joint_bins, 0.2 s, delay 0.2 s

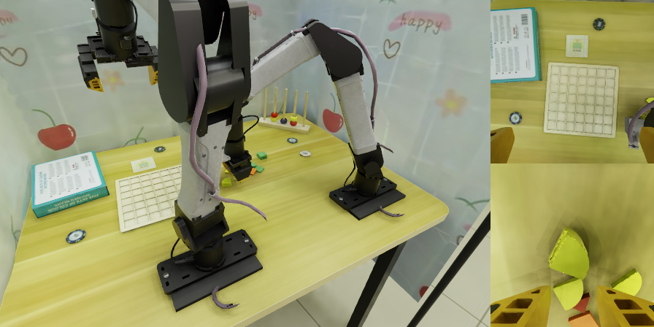R joints 55 115 79 -55 7 -38, 220 56 25, 7 -8 -99, 100 7 7, 34. L joints 14 77 99 -84 5 12, 274 281 312, 47 2 -88, 2 -100 -2, 94. Camera -331 327 474, 73 -40 -56, -48 -88 0

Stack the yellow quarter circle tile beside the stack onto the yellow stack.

128 128 128 128 128 128 88 128 128 128 128 128 128 255
